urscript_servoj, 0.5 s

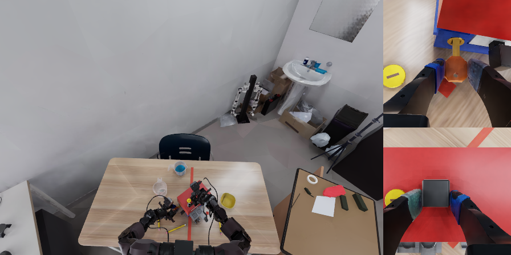R joints 31 24 -46 88 36 1 -46, 357 -21 139, 47 41 -78, 66 -75 0, 28. L joints -27 -34 60 52 -41 -30 -8, 303 91 31, 46 -68 -57, -71 -67 23, 24. Camera -66 -15 1238, 67 3 -74, 5 -100 1
servoj([0.5363, 0.4151, -0.8026, 1.5407, 0.6364, 0.0137, -0.8059]) # right
rq_move(176) # right
servoj([-0.4689, -0.5891, 1.0446, 0.9153, -0.7184, -0.5237, -0.1352]) # left
rq_move(188) # left

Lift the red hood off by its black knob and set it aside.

servoj([0.5575, 0.5305, -0.6890, 1.8226, 0.7325, -0.1073, -1.0291]) # right
rq_move(255) # right
servoj([-0.4675, -0.5885, 1.0436, 0.9144, -0.7239, -0.5236, -0.1352]) # left
rq_move(255) # left
